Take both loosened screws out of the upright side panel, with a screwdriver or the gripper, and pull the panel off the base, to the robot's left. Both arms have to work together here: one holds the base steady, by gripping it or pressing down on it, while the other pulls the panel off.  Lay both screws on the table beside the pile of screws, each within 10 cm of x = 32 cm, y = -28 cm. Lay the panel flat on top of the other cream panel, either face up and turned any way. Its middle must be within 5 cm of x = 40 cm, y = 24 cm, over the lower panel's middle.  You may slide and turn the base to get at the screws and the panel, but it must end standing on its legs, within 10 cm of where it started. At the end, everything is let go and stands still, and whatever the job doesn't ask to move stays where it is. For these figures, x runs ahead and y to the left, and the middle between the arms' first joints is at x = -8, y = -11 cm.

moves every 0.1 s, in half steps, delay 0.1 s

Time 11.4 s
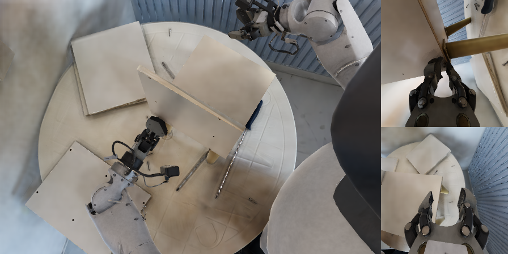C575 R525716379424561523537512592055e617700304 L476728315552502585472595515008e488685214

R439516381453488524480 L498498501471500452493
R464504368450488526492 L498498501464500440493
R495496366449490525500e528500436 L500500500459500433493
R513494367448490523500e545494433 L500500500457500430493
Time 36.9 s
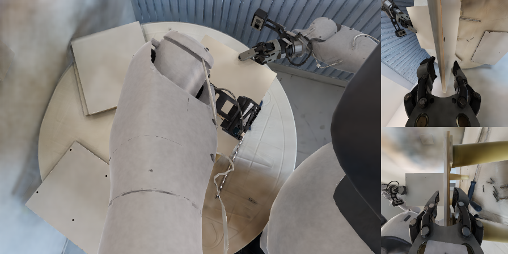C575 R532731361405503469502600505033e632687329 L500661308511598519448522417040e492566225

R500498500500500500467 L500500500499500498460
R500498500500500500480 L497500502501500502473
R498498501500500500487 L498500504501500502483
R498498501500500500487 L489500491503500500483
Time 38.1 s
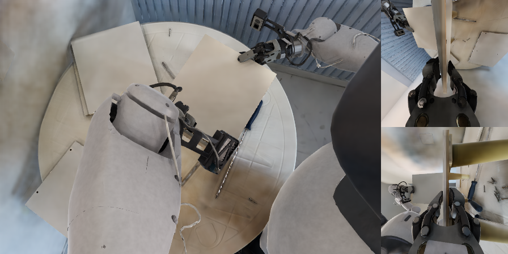C575 R531730360405503468501600504013e632686330 L491664294516595525449530419014e485567209

R502502503 L471522449
L469516446500498500490e474520443
L471508442e476522436
R498496497 L478494456
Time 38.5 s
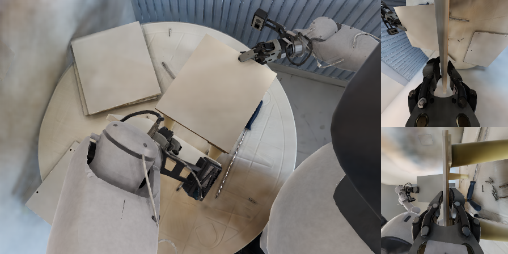C575 R532731361405504469503600504013e632686330 L484667284516595526449530419013e481569199

R498496497 L482492464
R499496498 L492492481
L499494496
L503496500
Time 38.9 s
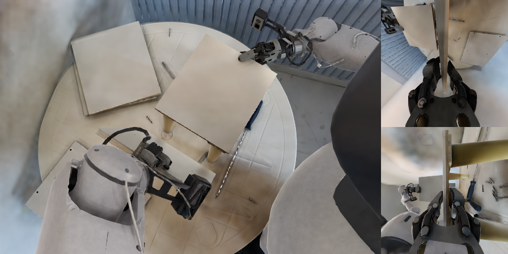C575 R532731361405504469502600504013e632686330 L480667278516595526450531419013e480571191

L503496500
L503496500
L504496502
L503498500
L503498500
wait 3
R500500500500500500527 L486508501504492499490
R500500500500500500527 L468516501507482500490
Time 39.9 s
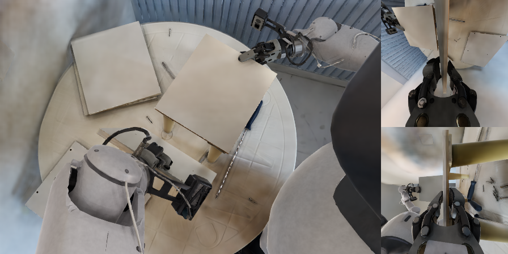C575 R532730361405503469502600504015e632686330 L480667278516595528451532419013e480572190

R510502503502500499522 L438534496508462501490
R525506507502500499505 L420548491510450500490
R547506513 L410556488511446502490
R563508519 L415556487511446502490
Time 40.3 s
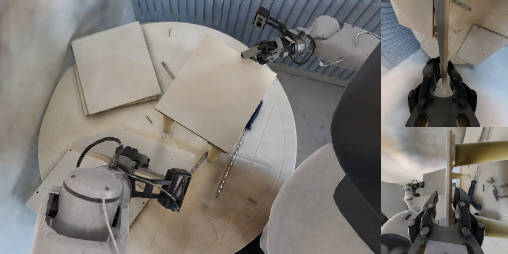C575 R535729361405502468501600505039e633685331 L467673278505592539474539411013e476577186

R571510523 L420556484511446502490e466552473
R572510525 L423556482513444501490e466556473
R556510519 L429556477513444501490
R539510514e514482512 L434556473513446501490
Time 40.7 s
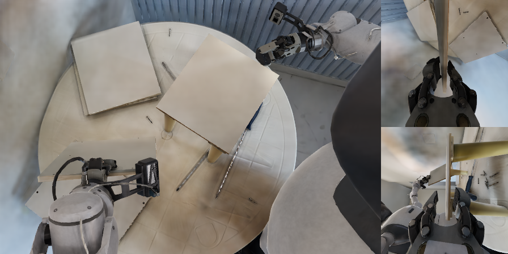C575 R546729365405502468500600505039e637683331 L451682276488588546506546412013e471585181

R521508505e509484513 L439556467510448500490
R509510499 L444556464510446500490
R502506499 L448556459511446502490e478554486
R502504499 L451558456511446502490e478558486
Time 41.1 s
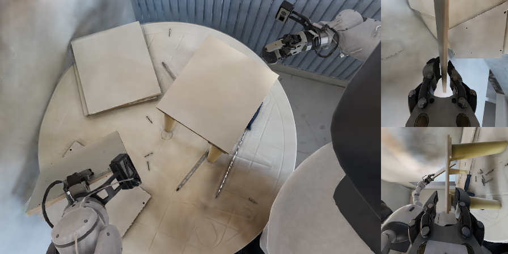C575 R551730367405503469501600505039e638680333 L436693269466583545542556429013e466594179

R502504499 L466558460513446501490
R502506499 L472558461513448501490
R502506499 L488556467510470507490
R502504499e503490510 L500552473509490513490
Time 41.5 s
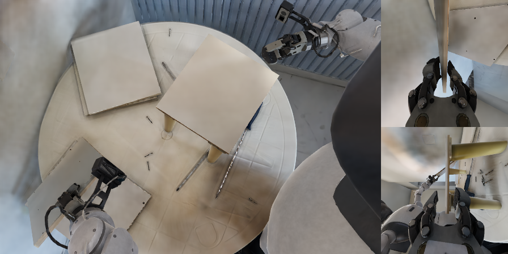C575 R551730367405503469501600505039e638680333 L429704261449577537563563455013e462604179

Re504488512 L515550477509500516490
L527556476508502514490
L532558477508502514490e484548522
L534556478508502514490e483556527
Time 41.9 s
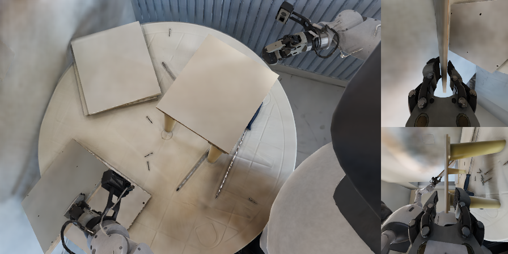C575 R551731367405504469502600505039e639679334 L430712257440568541557573462013e459610182

L532554479508502514490
L527550483509502516490
L526560479509500516490
L534570475506502515490e499598516
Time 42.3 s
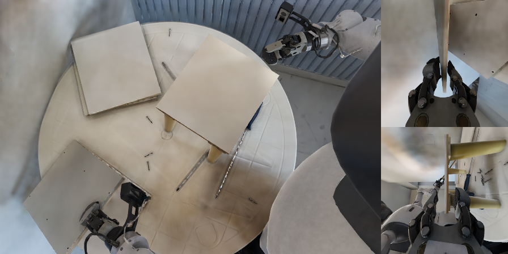C575 R551731367405503469502600505039e639679335 L437722253431555547547583470013e456623189

L535576477505502514490e509608499
L533578474508500511490
L530578473505500511490
Re501492509 L530578476504500512490e533600481
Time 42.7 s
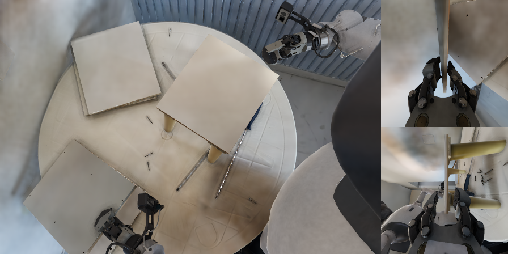C575 R551731367405503469502600505039e639679335 L442735250426544551537590476013e457642193

Re501490509 L522566482504500509490e535586470
L516556481502500506490
L511532487
L507516490
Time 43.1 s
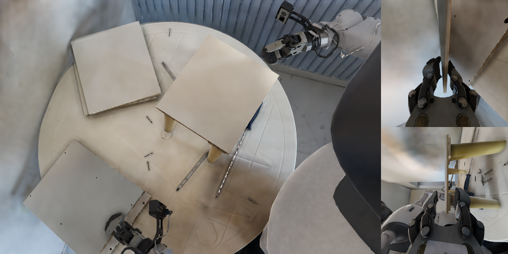C575 R551730367405503469502600505039e639678336 L446746247424537553531593480014e463656190

L505508494
L505508494
L505508494
L504506495
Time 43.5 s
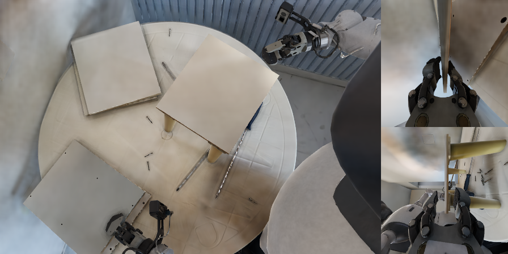C575 R551731367405503469502600505039e639678336 L446747247423537553531593480014e463657190

L504506495
L502504496
L502504496
hold
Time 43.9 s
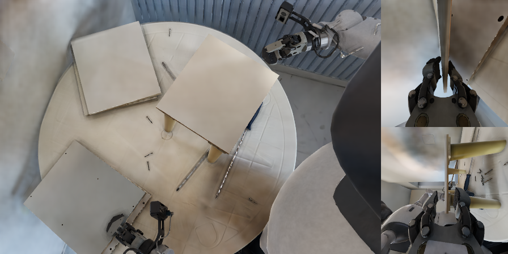C575 R551731367405503469502600505039e639678336 L446747247424537553531593479014e463657190

hold
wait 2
L498512501494500492531
L497524502489500485531
L495520511490500480524e497484475
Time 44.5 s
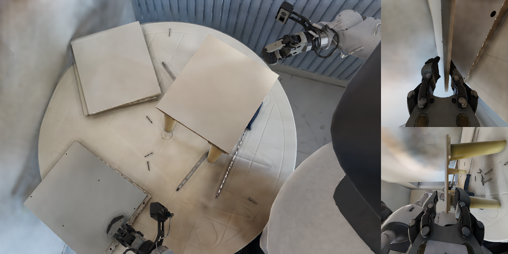C575 R551731367405503469502600505039e639678336 L446750245425543550535590475029e463656190

L496520515488500477506e499482461
L496512508487498475500
L500504507489498474500
L508494504491498477500
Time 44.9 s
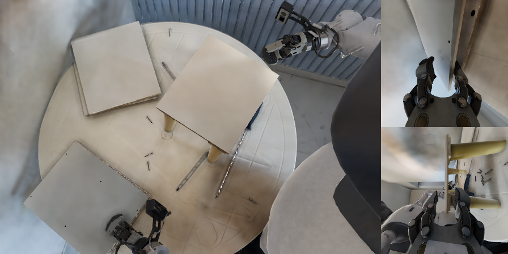C575 R551731367405503469502600505039e639678336 L447756245435562543550578463044e462653185

L517492500492500481500
L529486492497500490500e505488472
L533476488e509496469
L544452478
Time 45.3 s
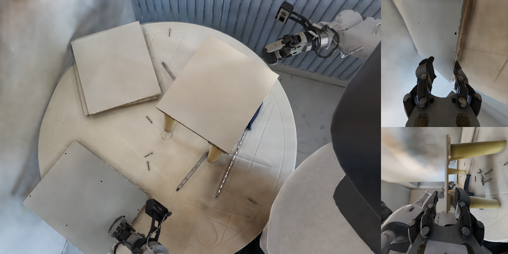C575 R551731367405503469502600505039e639678336 L450756243442571539558570459045e462648181

L547424476
L536430484
L524448492
L510470500
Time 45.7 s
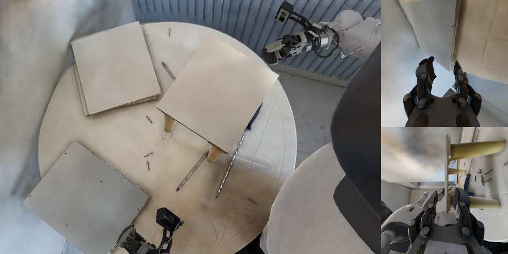C575 R551731367405503469502600505039e639678336 L459745237442572539559570459045e464643172

L502486506
L499492508
L499492508
L499492508
L499492508
L499494506
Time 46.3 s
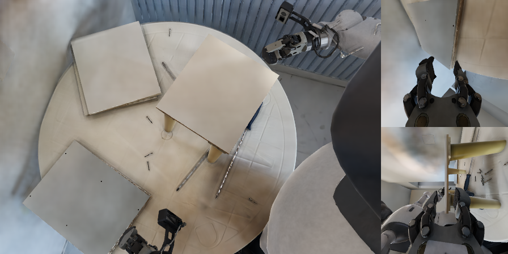C575 R551731367405503469502600505039e639678336 L460743237442572539559570460045e464641170

L499496506
L498496504
hold
hold
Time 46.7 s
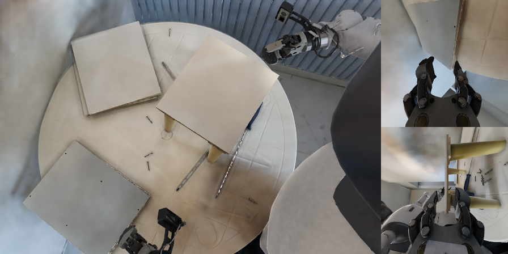C575 R551731367405503469502600505039e639678336 L459742237442571540559570460045e464641170

hold
hold
hold
hold
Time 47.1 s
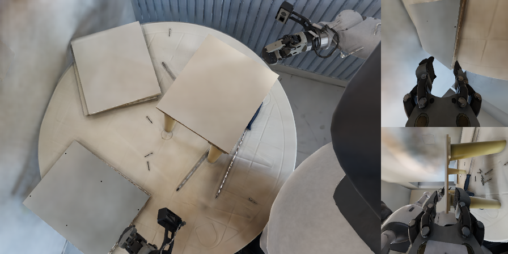C575 R551731367405503469502600505039e639678336 L459742237442571540559570460045e464641170

hold
hold
hold
hold
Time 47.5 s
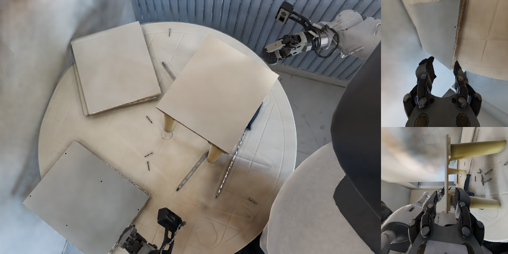C575 R551731367405503469502600505039e639678336 L459742237442571540559570460045e464641170

hold
hold
hold
hold
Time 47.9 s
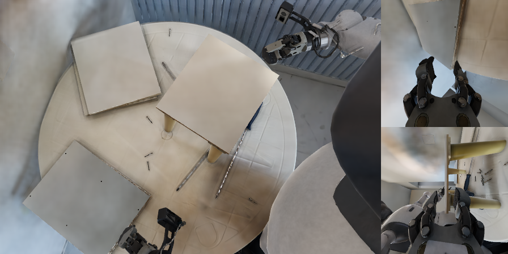C575 R551731367405503469502600505039e639678336 L459742237442571540559570460045e464641170

done
